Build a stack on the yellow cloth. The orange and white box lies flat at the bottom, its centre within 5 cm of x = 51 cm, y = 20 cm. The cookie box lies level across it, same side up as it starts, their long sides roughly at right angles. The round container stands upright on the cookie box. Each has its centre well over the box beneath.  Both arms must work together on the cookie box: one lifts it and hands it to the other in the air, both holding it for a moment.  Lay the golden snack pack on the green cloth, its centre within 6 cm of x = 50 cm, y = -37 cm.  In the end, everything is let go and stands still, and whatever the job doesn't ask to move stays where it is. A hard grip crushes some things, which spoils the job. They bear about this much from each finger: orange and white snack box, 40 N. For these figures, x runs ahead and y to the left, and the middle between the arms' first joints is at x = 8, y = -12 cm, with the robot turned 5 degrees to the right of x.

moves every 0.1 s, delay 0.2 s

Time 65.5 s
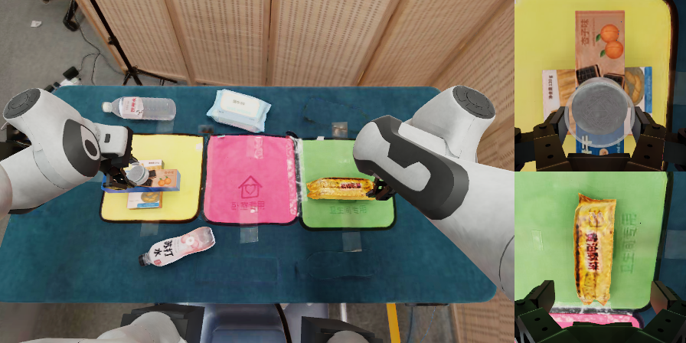C568 R572677316486599500501500400085e558549220 L419687324518598500502500400054e431550236

L500503503
L500503503
L499503503
L499502503
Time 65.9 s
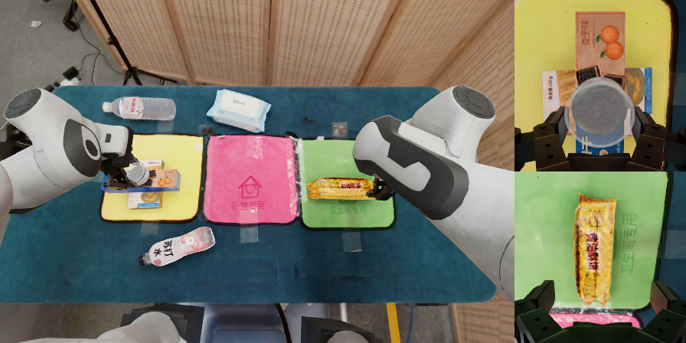C568 R572677316486599500501501400085e558549220 L420687324518598500503500400054e431550236

L499501503
L499500504
L499500503
L499500503
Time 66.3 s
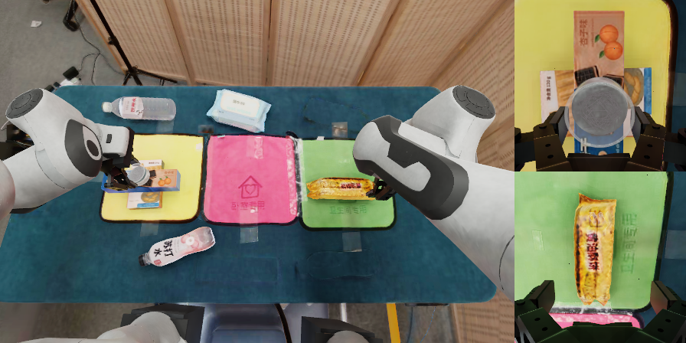C568 R572677316486599500501501400085e558549220 L420688323517598500503499400054e431550237

hold
hold
hold
hold
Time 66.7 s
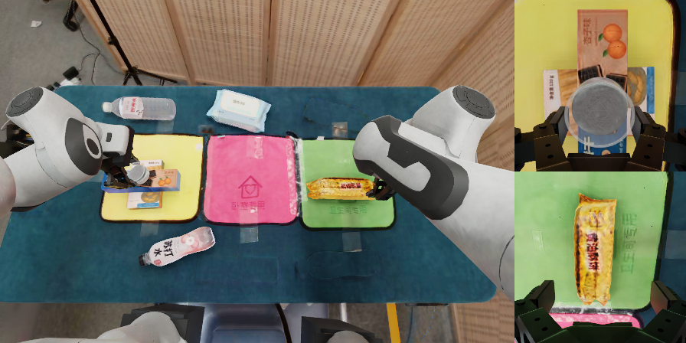C568 R572677316486599500501501400085e558549220 L419688324517599500503499400054e431550237

hold
L497503498
L494506496
L495511495
L496514496
L498515496
L499514496
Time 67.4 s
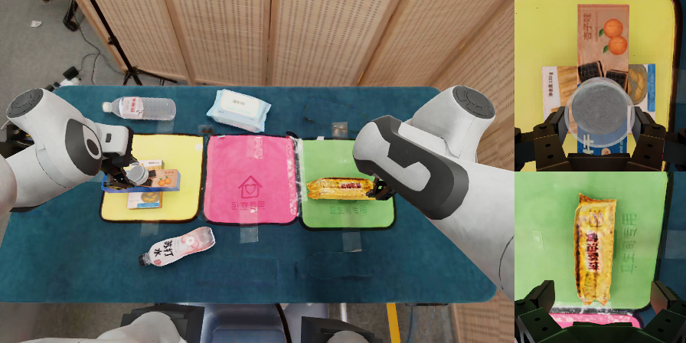C568 R572677316486599500501501400085e558549220 L418689324517599500503499400054e431551238

L501509497
L501506497
L501504497
L501503497
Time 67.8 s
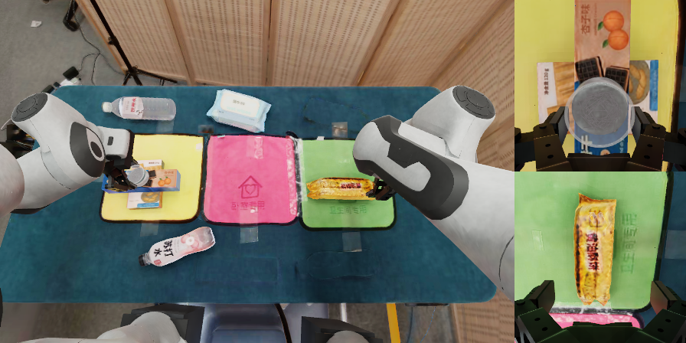C568 R572677316486599500501501400085e558549220 L418692324516599499503499400054e431551241

L502503497
L502503497
L501502496501501499531
L501502496501501499531
L501500496500501499531
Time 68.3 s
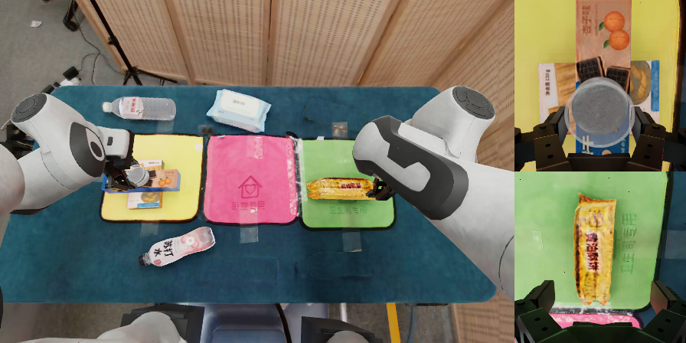C568 R572677316486599500501501400085e558549220 L418692324517599500503500400054e431551241

L501498497500500499524
L500495500500500500515
L499492501500500500506
L498478501
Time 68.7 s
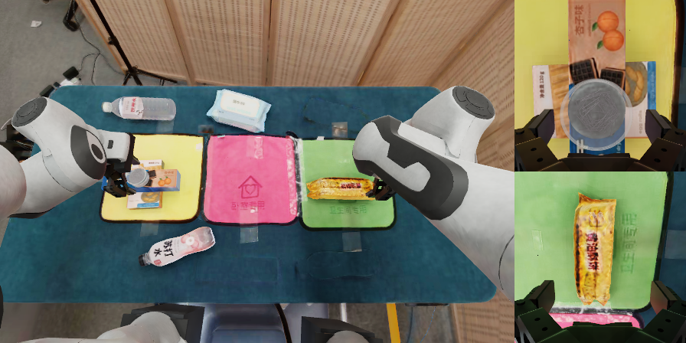C568 R572677316486599500501501400085e558549220 L418693323518598500502500400082e431551241

L497465501
L493452499
L488443497
L481440495
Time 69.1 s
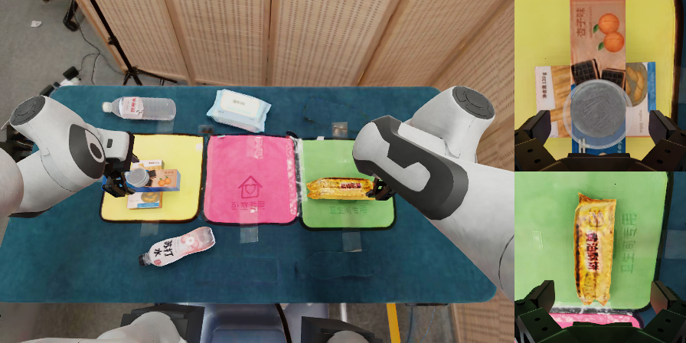C568 R572677316486599500501501400085e558549220 L418691323518598500501500400085e431551239

L477441492
L473444490
L471447488
L477461490
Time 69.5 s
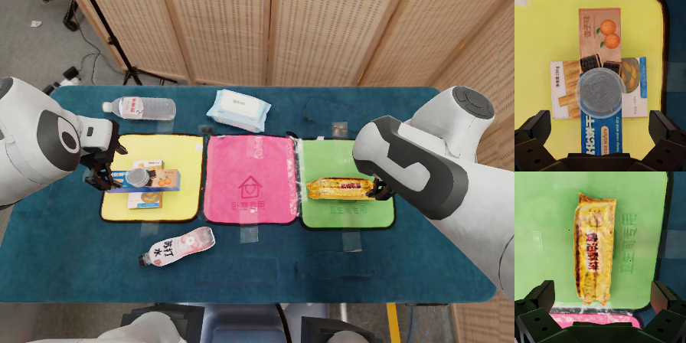C568 R572677316486599500501500400085e558549220 L414677323519598501501501400085e430549229

L485473492498498502500
L491484493498499502500
L495489494497499502500
L495491494497499502500
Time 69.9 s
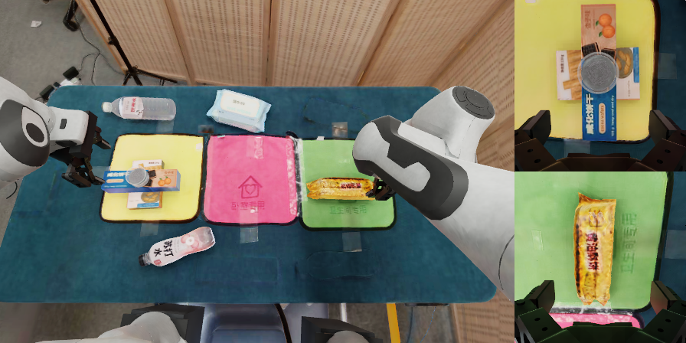C568 R572677316486599500501500400085e558549220 L409668322519598503501502400085e429548222

L495491494497499502500
L495491496
L496491498
L497494499
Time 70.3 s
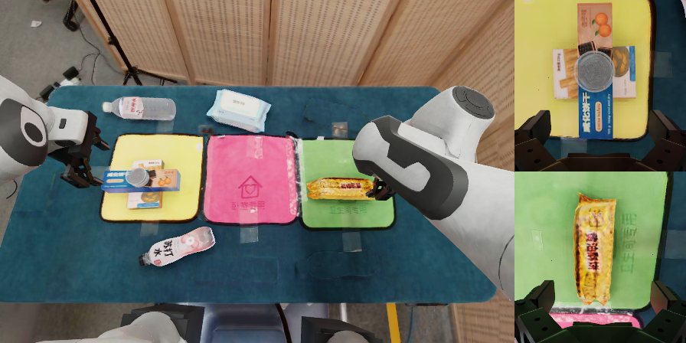C568 R572677316486599500501500400085e558549220 L409668321518598501501500400085e429548221

L499497499
hold
L501502500
L501502500
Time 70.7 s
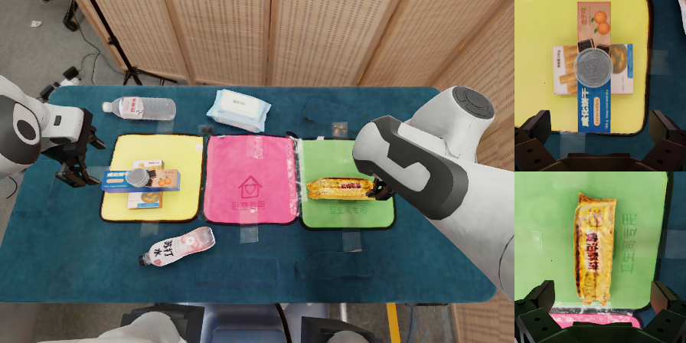C568 R572677316486599500501500400085e558549220 L408665321518598500502500400085e429548220

L501502500
L501502500
L501502500
L501502500
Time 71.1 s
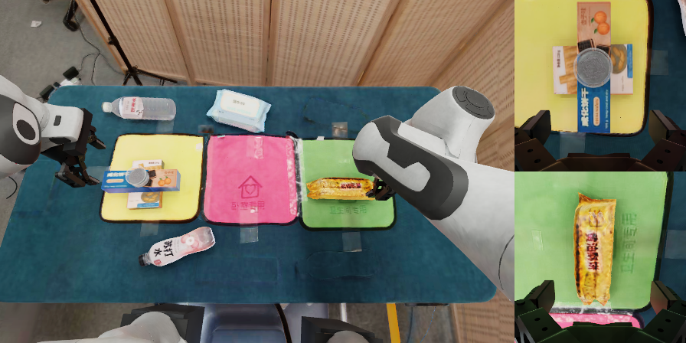C568 R572677316486599500501500400085e558549220 L408665321518598500502500400085e429548220

L501502500
L501502500
L501502500
L501502500
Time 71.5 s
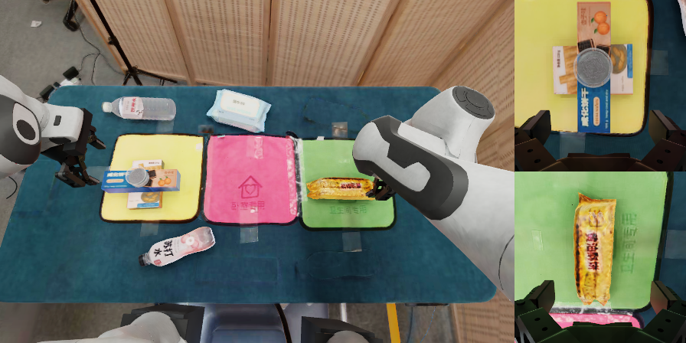C568 R572677316486599500501500400085e558549220 L408665321518598500502500400085e429548220

L500502500
hold
hold
hold
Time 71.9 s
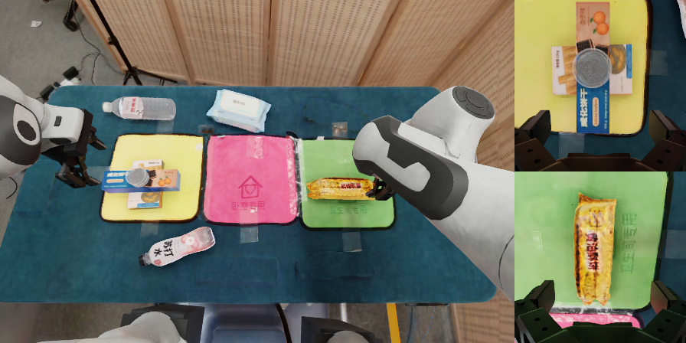C568 R572677316486599500501500400085e558549220 L408665320518598500502500400085e429548220

hold
hold
hold
hold
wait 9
done
